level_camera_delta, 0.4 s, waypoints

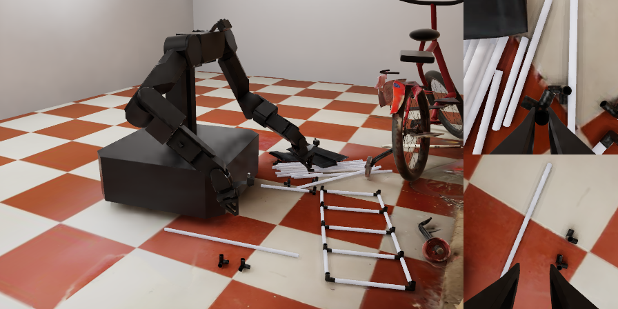R 13 692 1327, 37 93 6, -1 6 -100, 33. L 393 794 2000, 41 89 19, 46 -2 -89, 14. Base. Camera 878, 0 34 94, 100 0 0

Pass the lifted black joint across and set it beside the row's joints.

R550470560513465474501 L480450420482552485486 B500500500
